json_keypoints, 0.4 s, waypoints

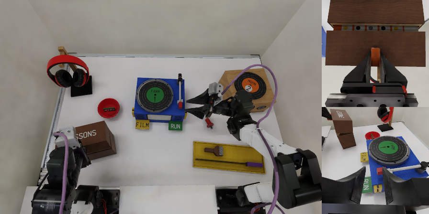R 347 -79 204, 22 97 -4, 97 -22 0, 36. L 173 330 178, 76 19 -62, -25 97 -1, 14. Camera 35 49 887, 41 -2 -91, -1 -100 2
{"right": {"points": [319.8, -196.0, 207.9, 319.6, -72.9, 203.6, 374.0, -85.4, 203.6]}, "left": {"points": [81.9, 307.4, 253.1, 168.6, 346.4, 177.9, 177.2, 313.1, 178.3]}}

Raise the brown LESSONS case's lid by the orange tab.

{"right": {"points": [319.8, -196.0, 207.8, 319.5, -72.9, 203.6, 373.9, -85.4, 203.5]}, "left": {"points": [110.2, 314.7, 277.2, 203.8, 354.6, 211.6, 211.9, 322.5, 211.9]}}
